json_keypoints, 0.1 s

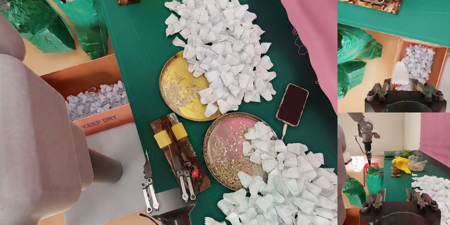R 268 -97 303, 6 97 -25, 100 -6 -1, 45. L 114 527 173, -4 17 -98, 23 -96 -18, 39. Camera 268 -161 744, 10 30 -95, 95 -32 0
{"right": {"points": [261.7, -212.8, 333.2, 235.9, -95.0, 302.9, 301.0, -98.9, 302.5]}, "left": {"points": [118.7, 506.3, 290.7, 120.5, 498.9, 167.4, 106.7, 555.0, 177.8]}}

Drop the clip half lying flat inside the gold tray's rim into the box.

{"right": {"points": [261.8, -212.8, 333.3, 236.0, -95.0, 302.9, 300.9, -98.9, 302.5]}, "left": {"points": [119.0, 506.1, 292.8, 122.7, 491.5, 168.2, 105.6, 561.8, 181.1]}}
